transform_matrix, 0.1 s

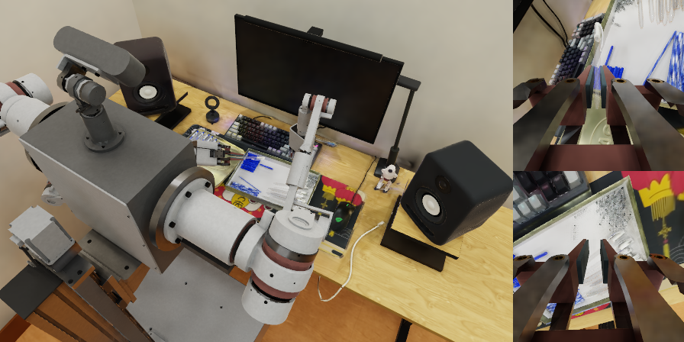R 536 -162 75, 0 -1 -100, -33 -94 1, 15. L 470 50 79, 71 -48 -52, -71 -40 -58, 8. Camera -233 -467 1081, 53 33 -78, 53 -85 0
right matrix: 0.944 -0.330 -0.003 0.536 -0.330 -0.944 -0.009 -0.162 0.000 0.009 -1.000 0.075; gripper: 0.015
left matrix: -0.067 -0.705 0.706 0.470 -0.780 -0.404 -0.478 0.050 0.622 -0.583 -0.523 0.079; gripper: 0.008

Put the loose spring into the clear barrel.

right matrix: 0.885 -0.465 -0.003 0.528 -0.465 -0.885 -0.011 -0.122 0.002 0.011 -1.000 0.055; gripper: 0.014
left matrix: -0.199 -0.637 0.745 0.468 -0.813 -0.318 -0.489 0.077 0.548 -0.703 -0.454 0.076; gripper: 0.000
